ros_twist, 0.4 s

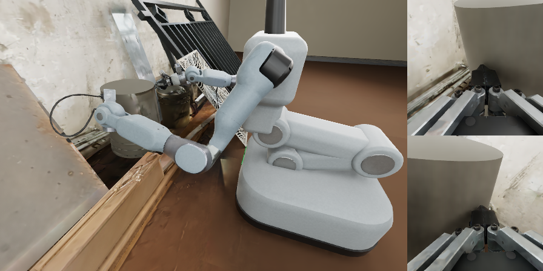R 682 -141 470, 82 51 -26, 56 -79 23, 0. L 707 153 471, 69 -67 -29, -72 -66 -19, 0. Camera 0 819 860, 26 -80 -55, -95 -31 0

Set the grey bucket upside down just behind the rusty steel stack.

right_twist: {linear: {x: 0.077, y: 0.035, z: -0.063}, angular: {x: 0.01, y: 0.00, z: 0.00}}
right_gripper: {position: 0.000}
left_twist: {linear: {x: 0.077, y: 0.028, z: -0.064}, angular: {x: 0.03, y: 0.00, z: 0.06}}
left_gripper: {position: 0.000}
